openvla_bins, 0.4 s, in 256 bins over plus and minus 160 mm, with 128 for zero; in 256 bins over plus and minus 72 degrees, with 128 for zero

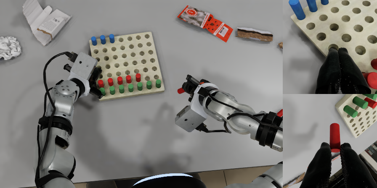R 119 -15 925, -31 -21 93, -78 -50 -37, 12. L -122 -65 1021, 41 -45 79, 86 49 -17, 0. Camera 963, 0 -34 -94

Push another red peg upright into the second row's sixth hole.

90 111 136 129 137 105 0 128 128 128 128 128 128 0
